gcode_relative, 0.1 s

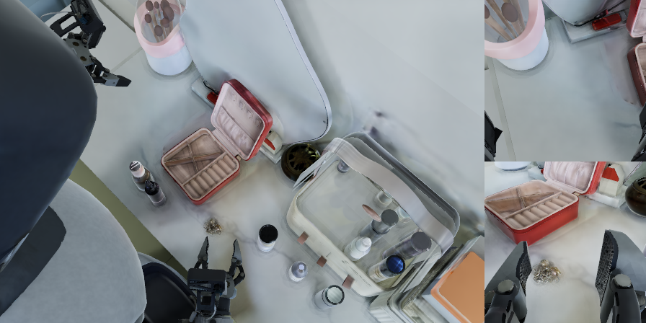R 249 -66 93, 76 64 0, 64 -76 1, 56. L 353 341 225, 78 -23 -58, -27 -96 1, 121. Camera 149 -224 1021, 26 25 -93, 70 -71 0

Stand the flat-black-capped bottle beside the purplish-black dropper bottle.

T1 G91 G1 X5.0 Y-14.2 Z-2.3 A0.2 B0.0 C-4.6 S56.8
